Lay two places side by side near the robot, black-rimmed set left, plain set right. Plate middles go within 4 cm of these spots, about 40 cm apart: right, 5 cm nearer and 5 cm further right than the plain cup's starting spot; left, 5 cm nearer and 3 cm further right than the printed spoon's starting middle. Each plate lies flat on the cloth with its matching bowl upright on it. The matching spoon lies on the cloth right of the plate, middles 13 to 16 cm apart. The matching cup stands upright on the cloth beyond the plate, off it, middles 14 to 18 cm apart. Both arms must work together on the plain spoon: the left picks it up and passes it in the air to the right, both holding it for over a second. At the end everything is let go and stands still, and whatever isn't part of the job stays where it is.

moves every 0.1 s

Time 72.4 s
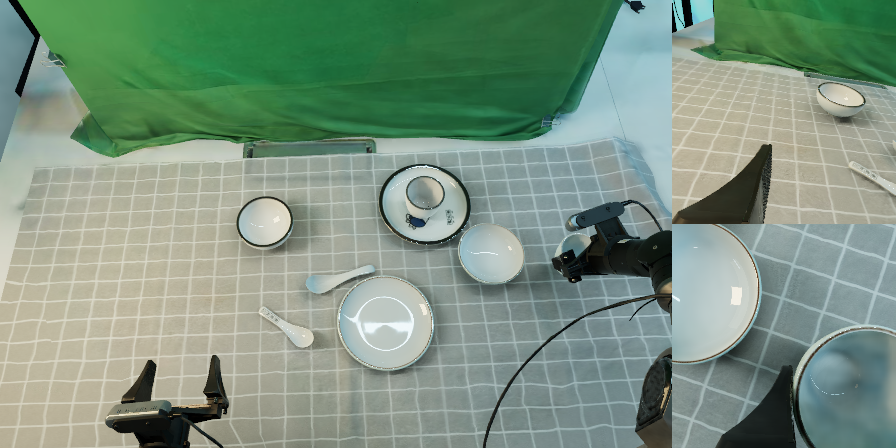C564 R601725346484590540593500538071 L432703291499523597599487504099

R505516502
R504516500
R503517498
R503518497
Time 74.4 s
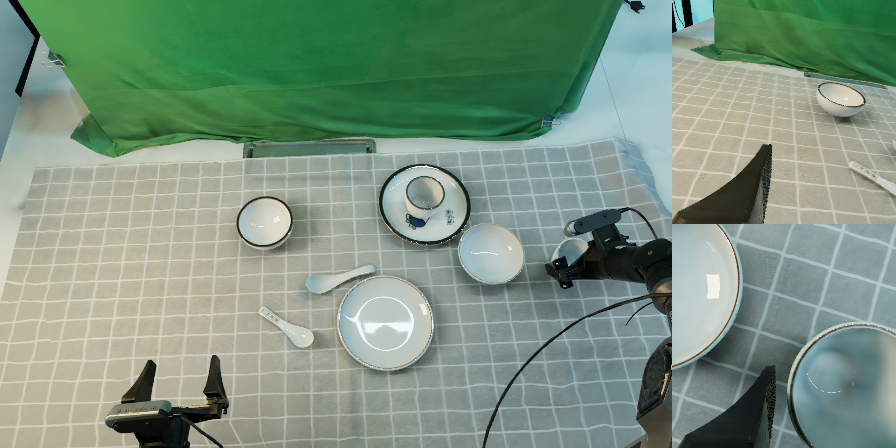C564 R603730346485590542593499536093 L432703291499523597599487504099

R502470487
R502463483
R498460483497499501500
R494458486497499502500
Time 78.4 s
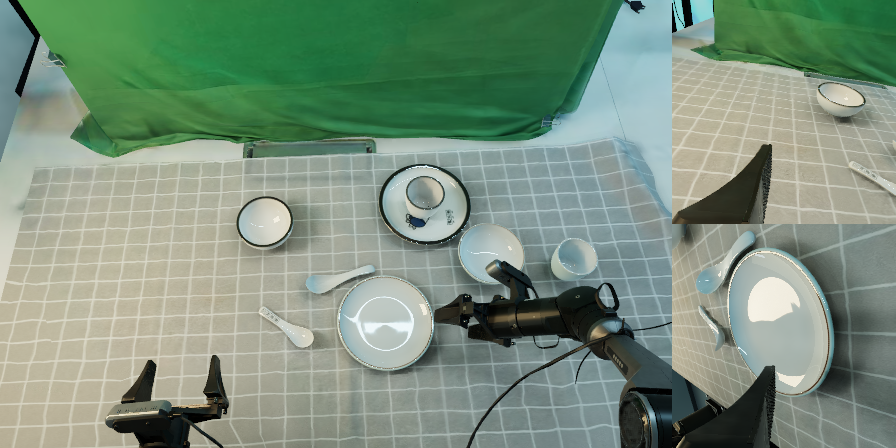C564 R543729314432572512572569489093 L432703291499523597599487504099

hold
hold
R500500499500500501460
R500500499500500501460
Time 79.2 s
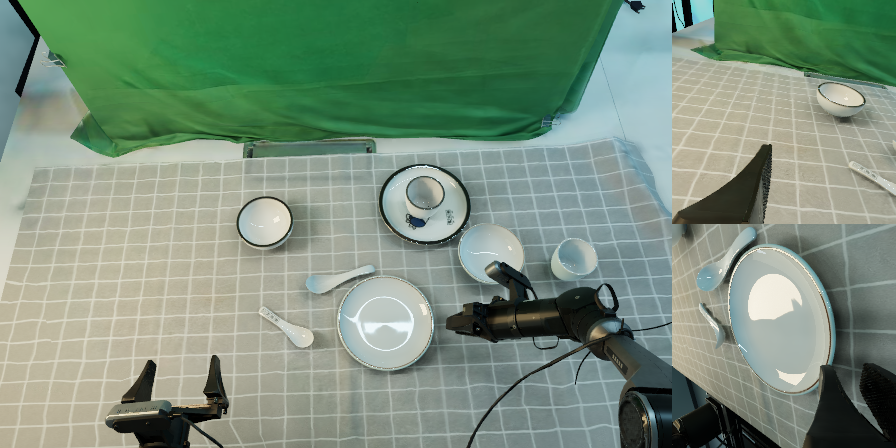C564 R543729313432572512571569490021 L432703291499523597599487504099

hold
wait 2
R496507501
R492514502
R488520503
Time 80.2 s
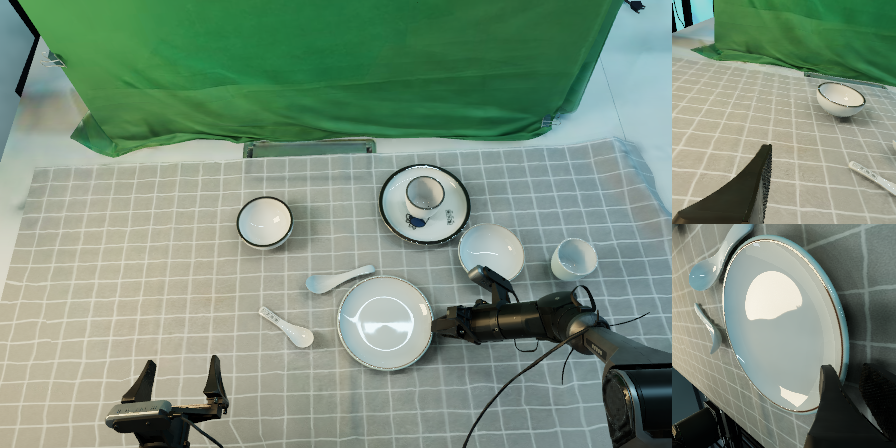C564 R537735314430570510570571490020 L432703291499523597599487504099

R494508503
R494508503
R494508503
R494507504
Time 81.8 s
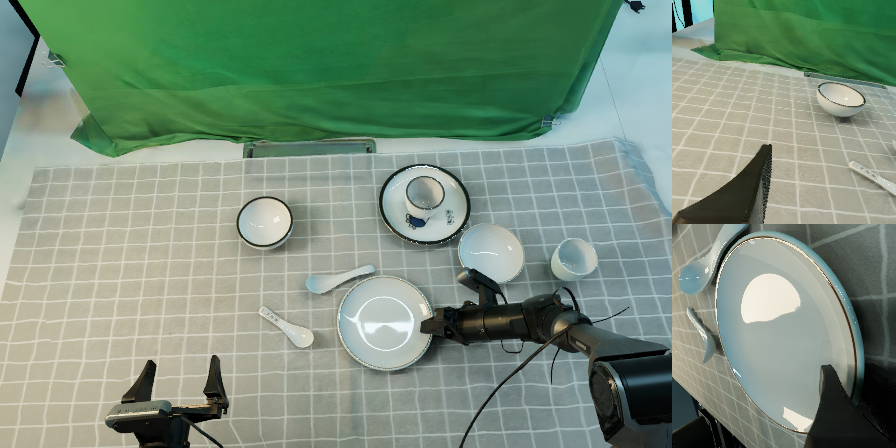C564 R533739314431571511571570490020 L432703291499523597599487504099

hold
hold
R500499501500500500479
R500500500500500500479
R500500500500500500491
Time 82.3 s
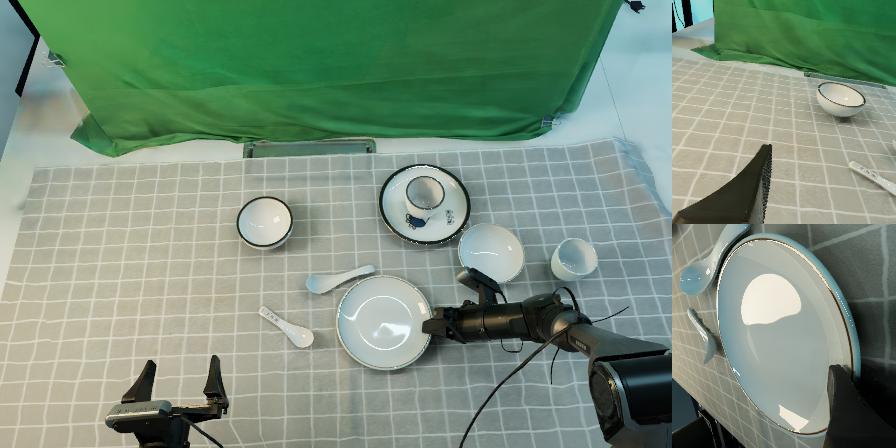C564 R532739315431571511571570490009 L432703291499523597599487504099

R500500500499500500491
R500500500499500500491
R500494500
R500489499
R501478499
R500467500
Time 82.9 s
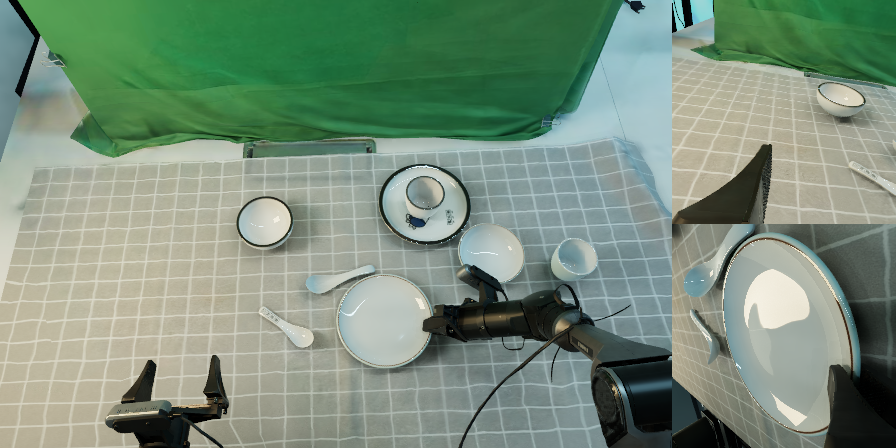C564 R533737315432572511571569489009 L432703291499523597599487504099

R499461499
R499459498
R499470498
R499481498
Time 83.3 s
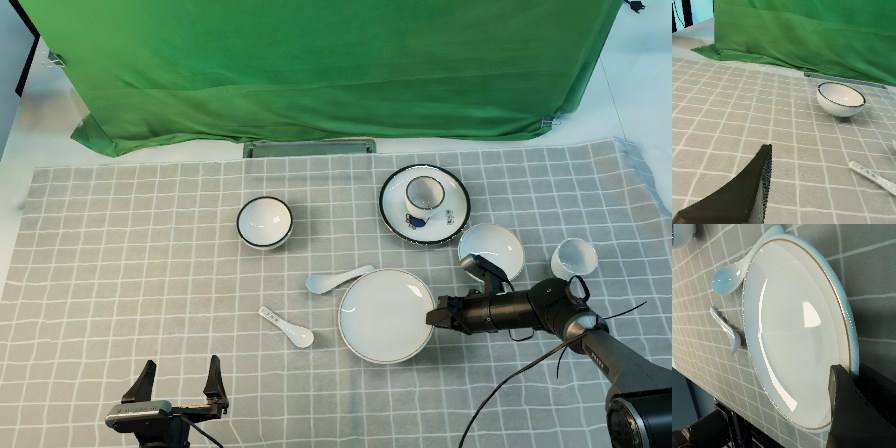C564 R533727315432573511572569489008 L432703291499523597599487504099

R499490498
R500493498
R500492499
R499494499
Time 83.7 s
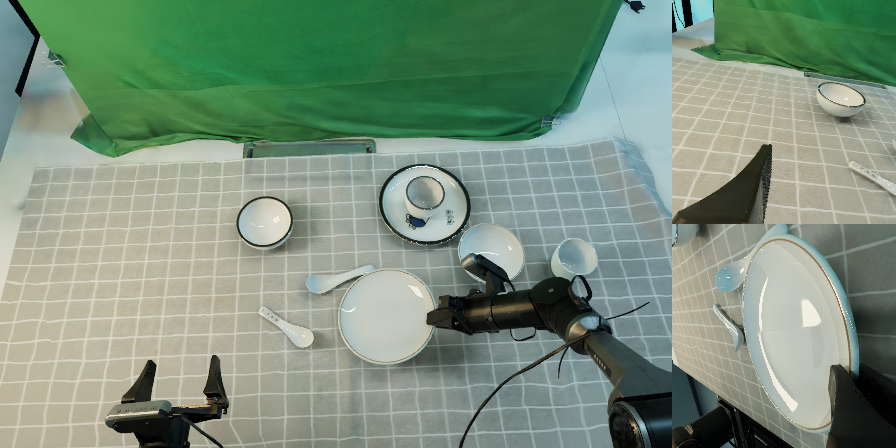C564 R533725315431572510571569489008 L432703291499523597599487504099

R499496500
hold
hold
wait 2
R507500496500504500493
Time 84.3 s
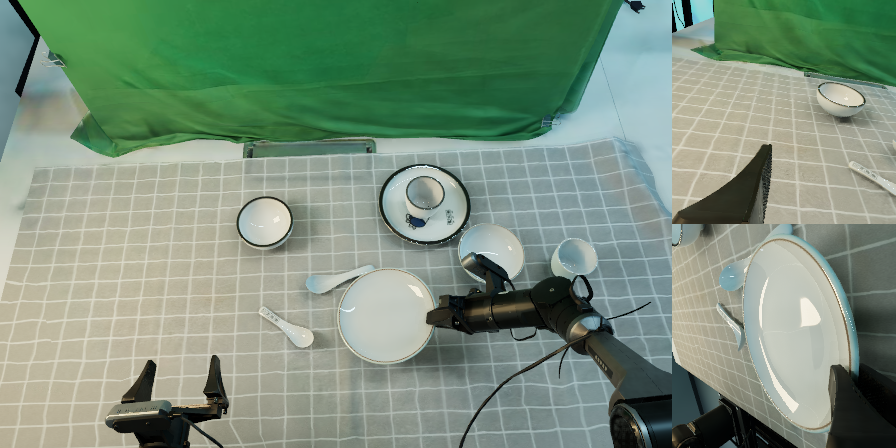C564 R533724315431572511571570489008 L432703291499523597599487504099

R514500493500507500493
R524501487500510500493
R530503484500513500493
R533503483500515500493
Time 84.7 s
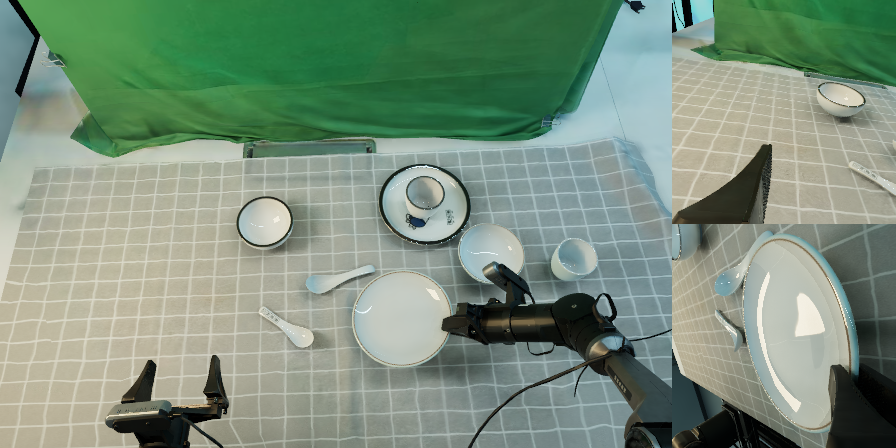C564 R540723311432571518569570482008 L432703291499523597599487504099

R535502483500515500493
R535502482500515500493
R534502482500515500493
R533502479499514500493
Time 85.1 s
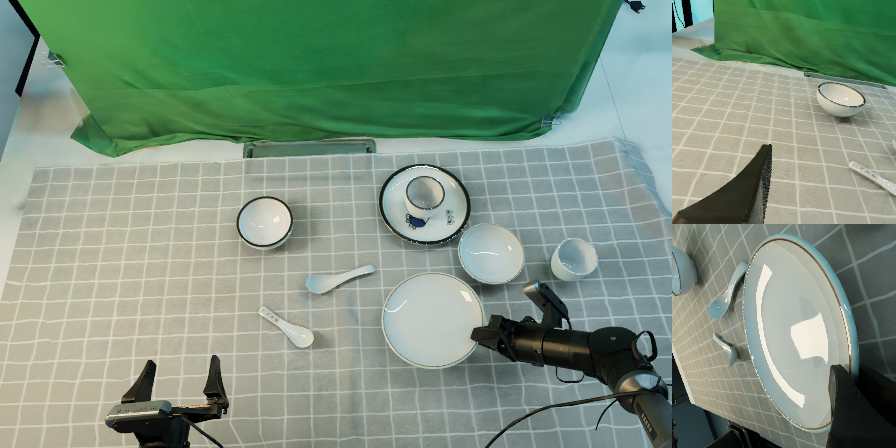C564 R553722307437571531565570470008 L432703291499523597599487504099

R532503478499513500493
R532503477498513500493
R531503477498512500493
R529510478498511500493
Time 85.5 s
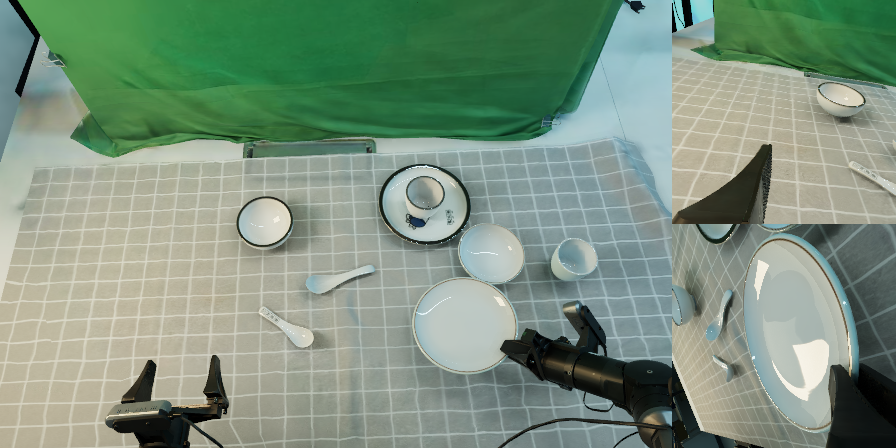C564 R563722302443571540560570461008 L432703291499523597599487504099

R526516479499510501493
R515525484499506501493
R505528489
R500528493
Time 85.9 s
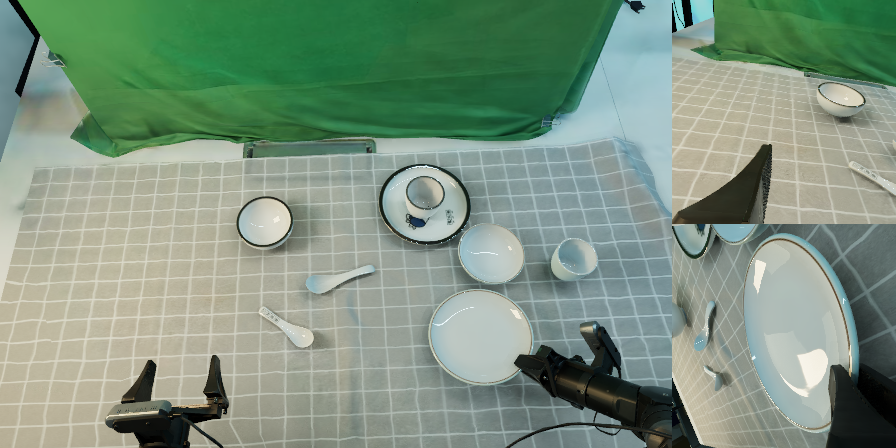C564 R570728297446571544557570456008 L432703291499523597599487504099

R500520496
R501517497
R500516496
R500517495
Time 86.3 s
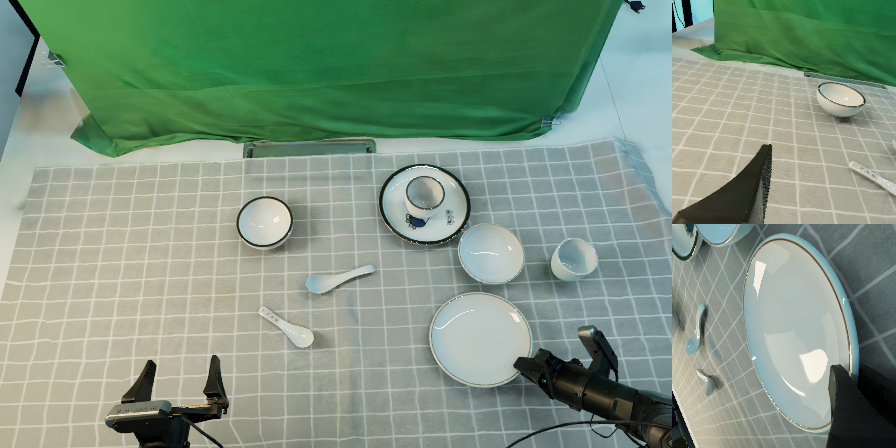C564 R571732298446571545557570457008 L432703291499523597599487504099

R499516494
R500516493
R500517492497501500493
R501518491496501499493
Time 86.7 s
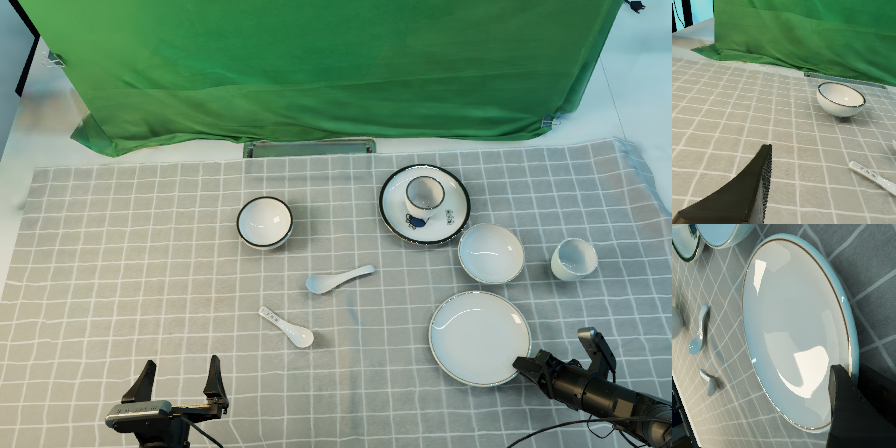C564 R571734298445569547555573459008 L432703291499523597599487504099

R501518491495501499493
R501517490495500498493
R501515490495500498493
R500514490495500498493
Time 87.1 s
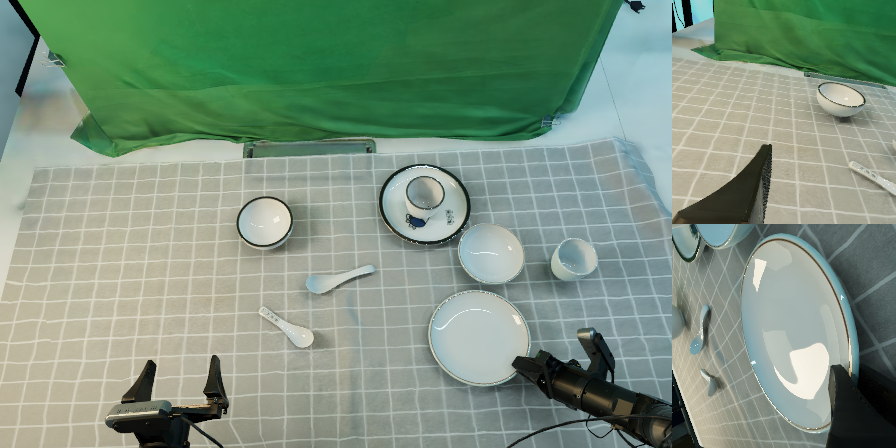C564 R571734299444568548554574460008 L432703291499523597599487504099

R500514490494501498493
R500514490494501498493
R500512491495500498493
R502510493496500497493
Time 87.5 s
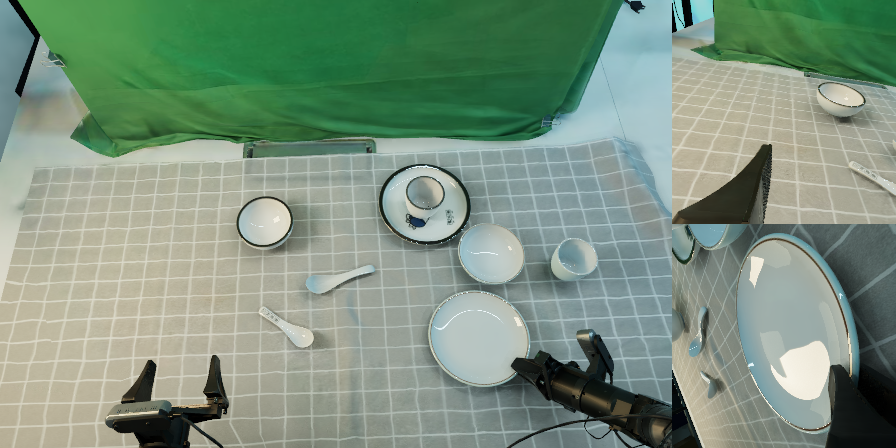C564 R571736298444568547553573458008 L432703291499523597599487504099

R502507494497500497493
R502506495498500498492
R502504497
R501502498
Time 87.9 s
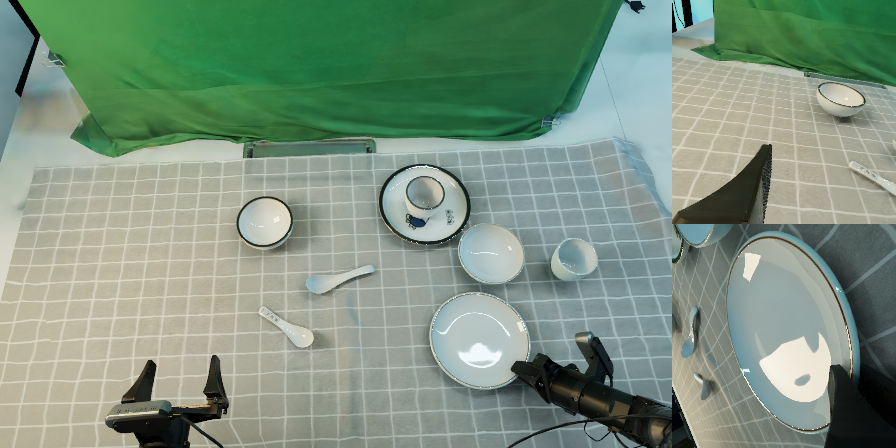C564 R572737297445570546554572456009 L432703291499523597599487504099

hold
hold
hold
R500498500500499500518
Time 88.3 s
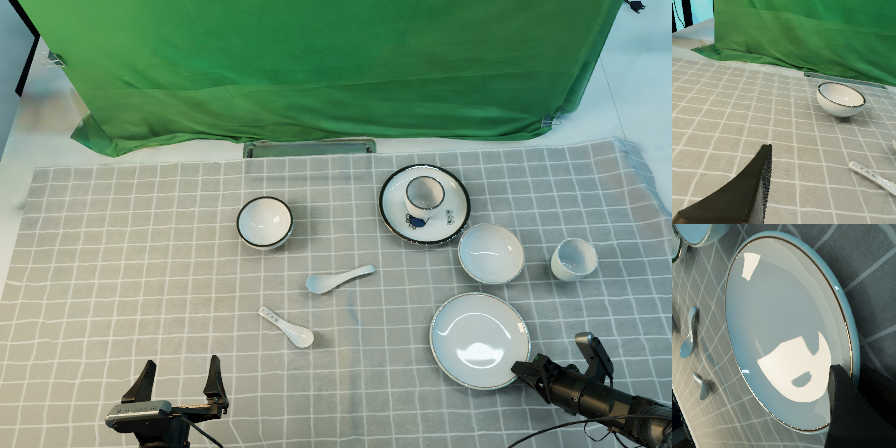C564 R572738296446571545555571455010 L432703291499523597599487504099

R501496499500499500518
R500485500500499501513
R498472503502500504500
R501461504502501504500
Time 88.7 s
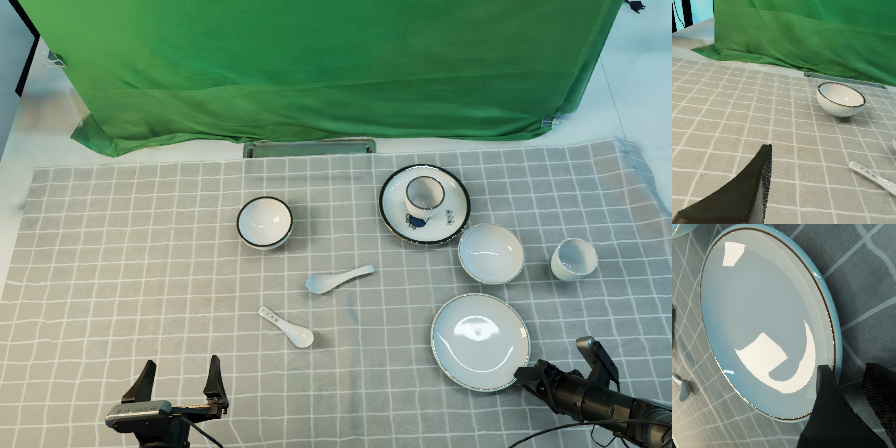C564 R574739293450576541560565453025 L432703291499523597599487504099

R502452506504501505500
R498457519501504504500
R494465531497507502500
R491474542495510501500
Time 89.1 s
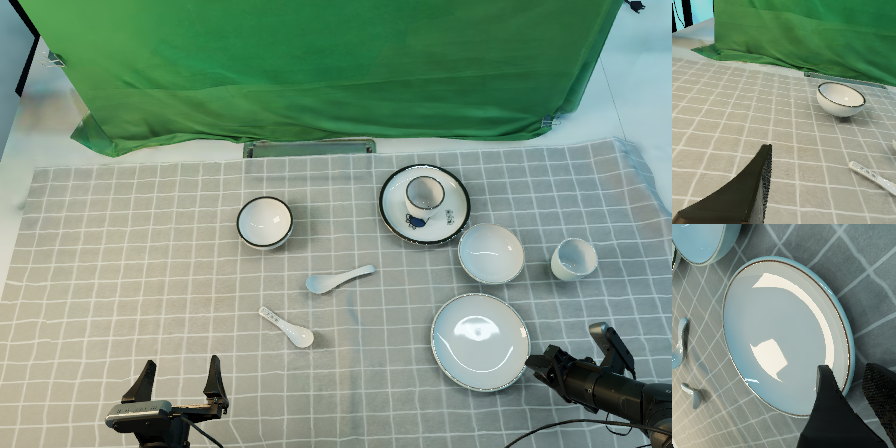C564 R577730297455579541560561449025 L432703291499523597599487504099

R491479546494511499500
R491482546494511498500
R490485545492511498500
R490487543491511498500
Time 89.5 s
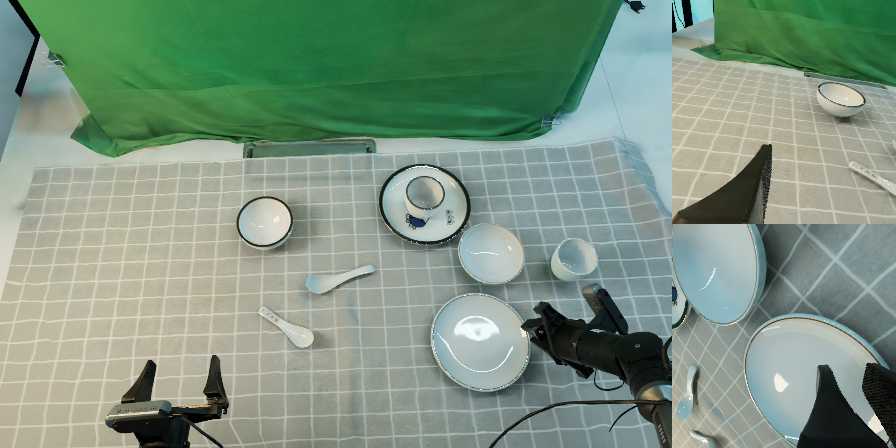C564 R577727313468586540557551436025 L432703291499523597599487504099

R490488542491512498500
R491490528493508501500
R491491523493507501500
R490491521493506501500
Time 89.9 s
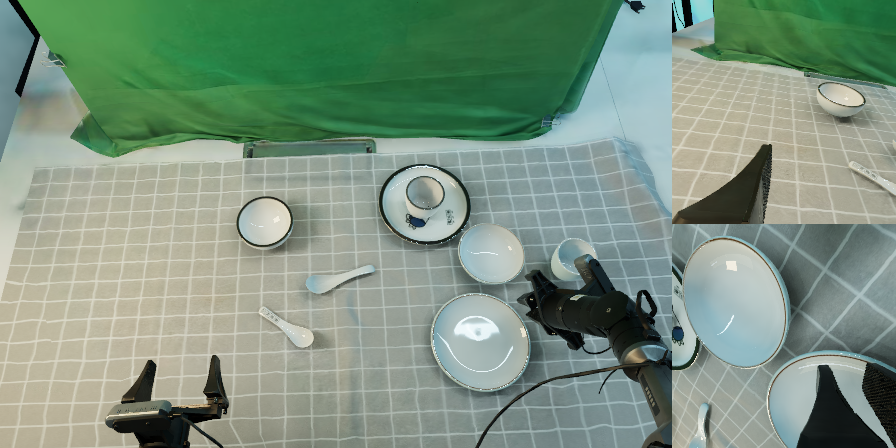C564 R577727323478590537553543427025 L432703291499523597599487504099

R489491522492507501500
R491492513494505502500
R491493509494504502500
R491493506493503502500
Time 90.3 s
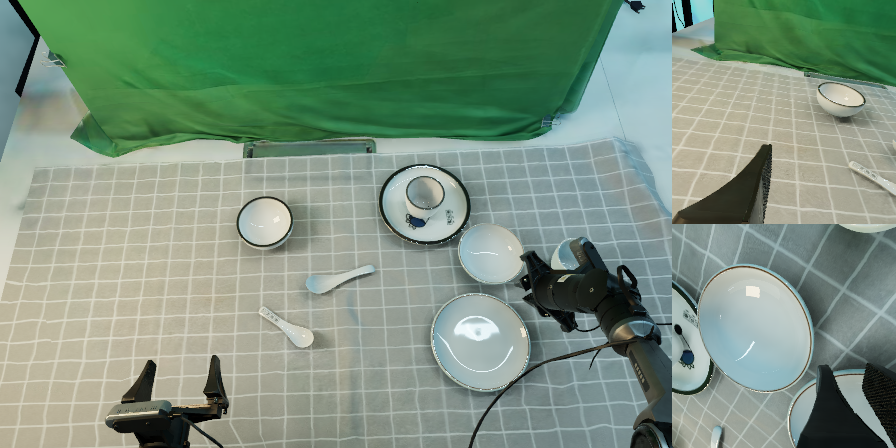C564 R577726330483592535550539422025 L432703291499523597599487504099

R491493507493503502500
R491493504493503502500
R491494502493502502500
R491494501493502502500
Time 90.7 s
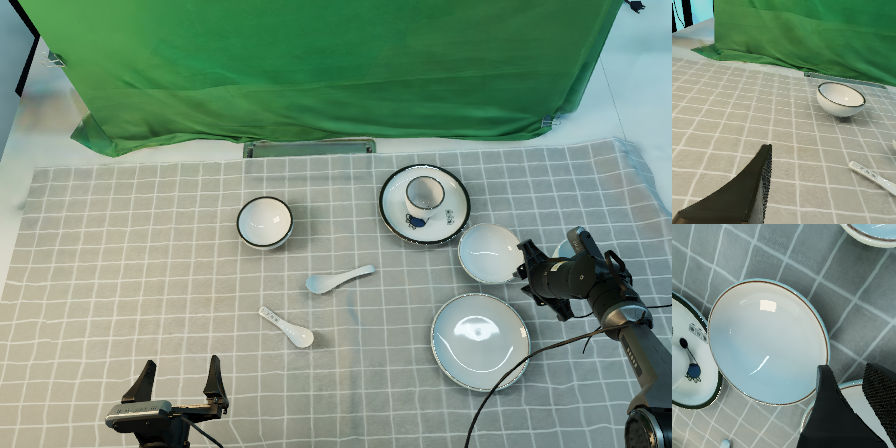C564 R577726334486593534548536420025 L432703291499523597599487504099

R492494501493502502500
R492494500493502503500
R492494497494502503500
R492495494494501503500
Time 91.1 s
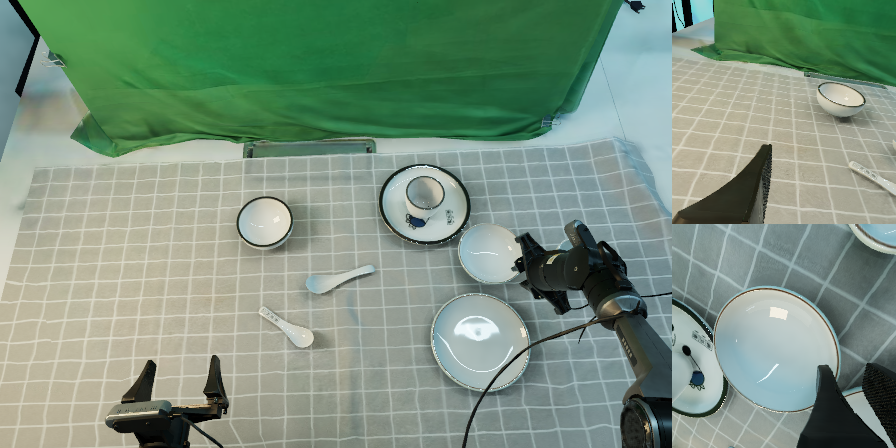C564 R577726336488594532547534418025 L432703291499523597599487504099

R492495493495500503500
R493495493495500504500
R492495493495500504500
R492494493495500504500
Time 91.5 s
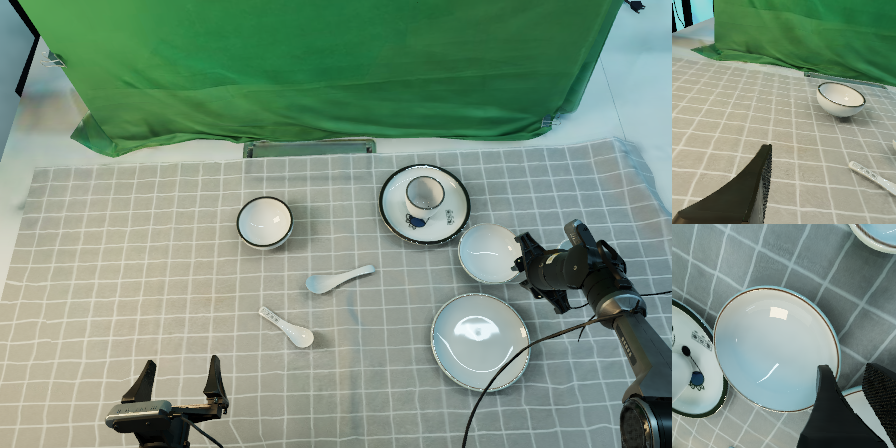C564 R576725336488594531547533418025 L432703291499523597599487504099

R493496493495500503500
R495497494496500503500
R496498496498501502500
R497499498
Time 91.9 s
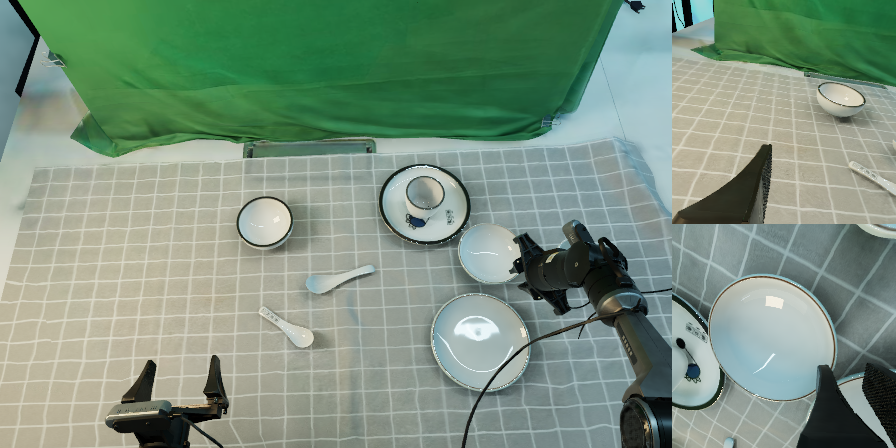C564 R575725334486595528546531417025 L432703291499523597599487504099

hold
hold
hold
hold
R500509502500500500505
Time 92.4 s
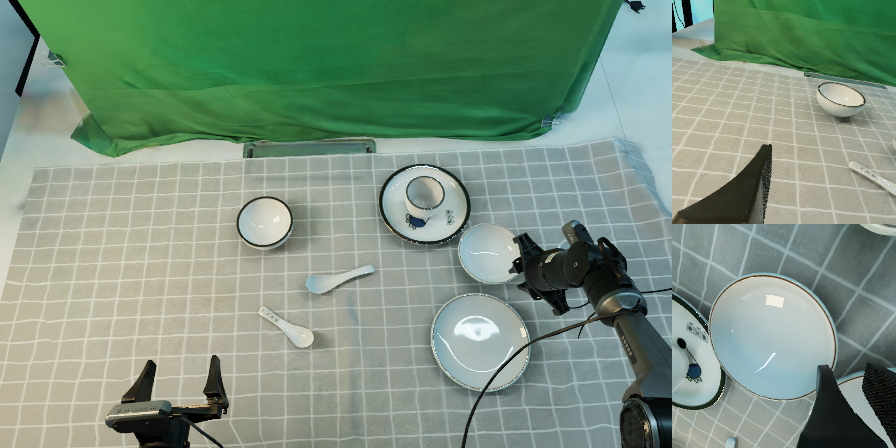C564 R575725334486595528546531417026 L432703291499523597599487504099

R500516505500500500505
R500519506
R499522505
R499521504
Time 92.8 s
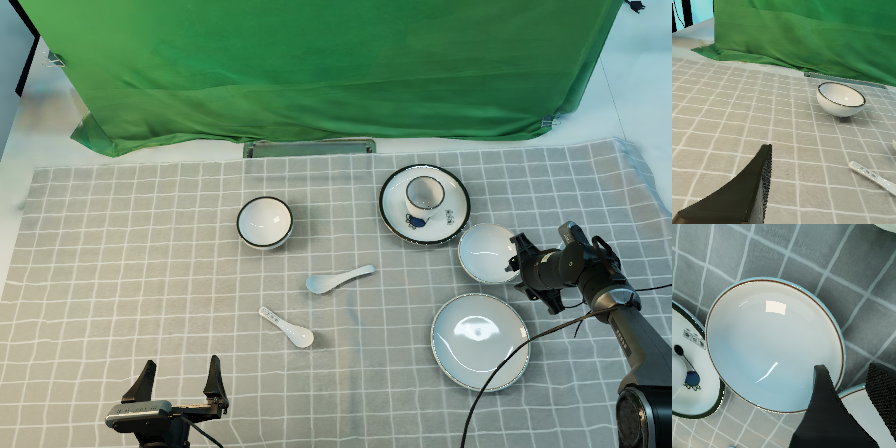C564 R574729336485595528545532416029 L432703291499523597599487504099

R499518503
R499516503
R500515503
R500515503
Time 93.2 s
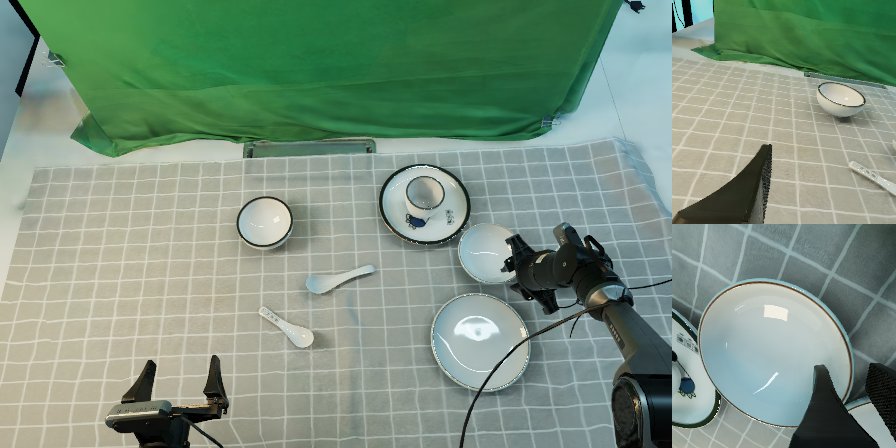C564 R574732337485595528545532416029 L432703291499523597599487504099

R500515502
R500513501
R500511500
R500508500
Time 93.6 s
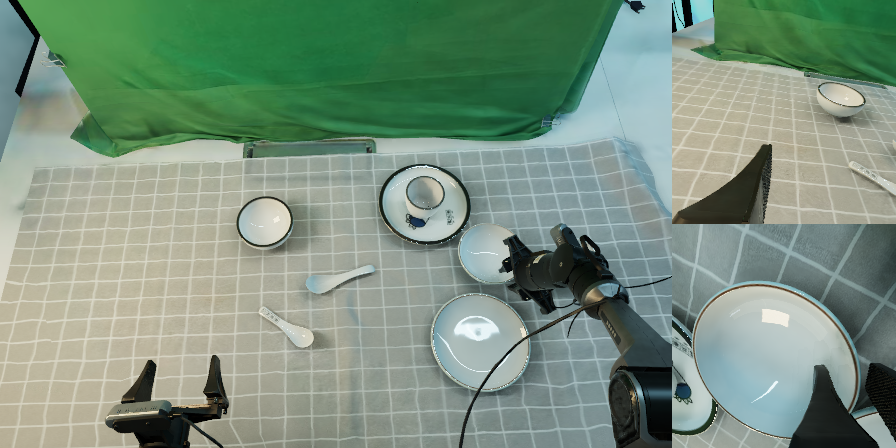C564 R574734338485595528545532416029 L432703291499523597599487504099

R501507499
R501506499
R501506499
R501506499
R501505499
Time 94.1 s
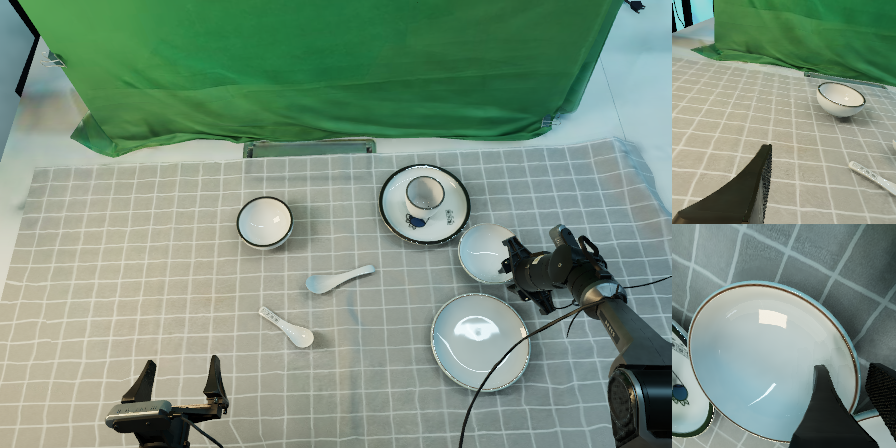C564 R574735338486595528545531416029 L432703291499523597599487504099

R500503500
hold
hold
hold
hold
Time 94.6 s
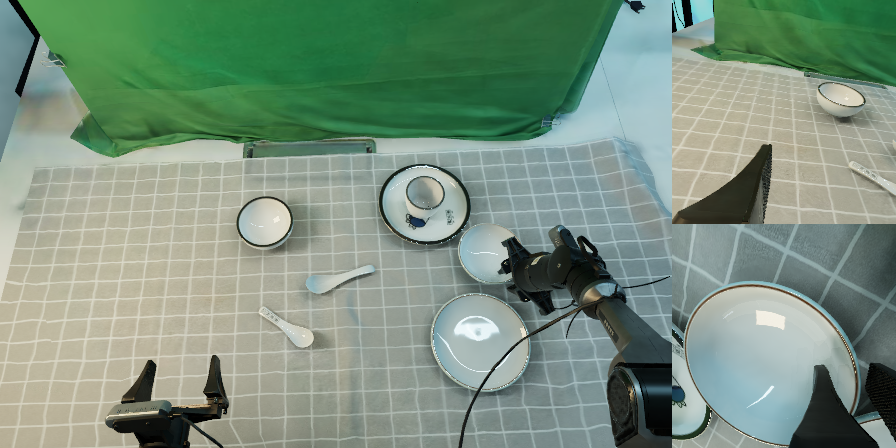C564 R574736338486595528545531417029 L432703291499523597599487504099

R500500500500499500470
R500500500500499500470
R500500500500500500484
R500500500500500500495
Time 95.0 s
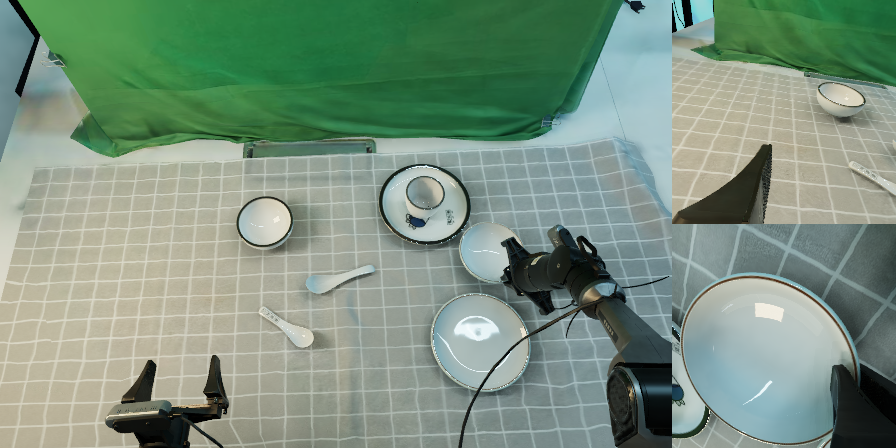C564 R573736338486595528546531417005 L432703291499523597599487504099

R500500500500500500495
R500500500500500500495
R500495500
R500490500
R500480499
R500471500
R500463502
